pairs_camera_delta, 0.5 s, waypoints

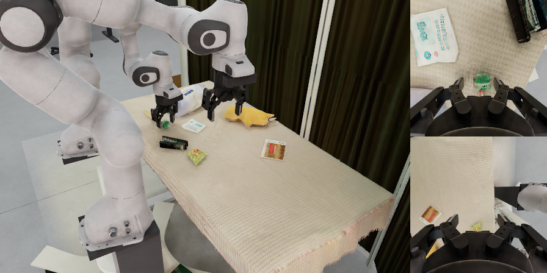R 60 -63 998, -2 85 53, -89 22 -39, 85. L -181 -63 1516, 0 85 53, -71 38 -60, 66. Camera 777, 0 -85 -53

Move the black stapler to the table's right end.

R: position x=-38 y=-3 z=+67 rotation rx=+0.2 ry=-8.7 rz=-5.7 | L: position x=-2 y=-66 z=-41 rotation rx=+0.1 ry=+0.0 rz=+0.0 grip=+1
